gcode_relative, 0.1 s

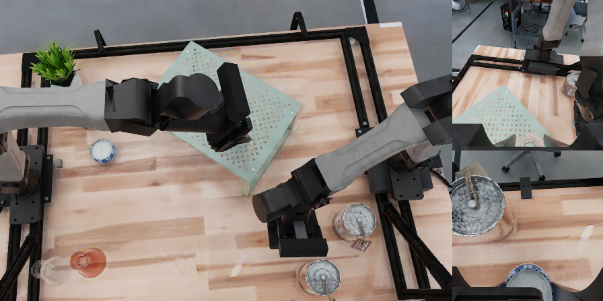R -152 -170 54, -52 3 -86, 4 100 1, 60. L 21 -67 271, 13 -83 -54, -99 -17 2, 38. Camera -267 -17 993, 32 -2 -95, -5 -100 0

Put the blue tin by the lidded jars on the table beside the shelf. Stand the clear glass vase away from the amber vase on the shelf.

T1 G91 G1 X-3.6 Y27.3 Z-1.4 A0.0 B-0.2 C-1.4 S53.8
T2 G91 G1 X11.0 Y-11.2 Z-4.6 A0.0 B0.0 C0.0 S32.0
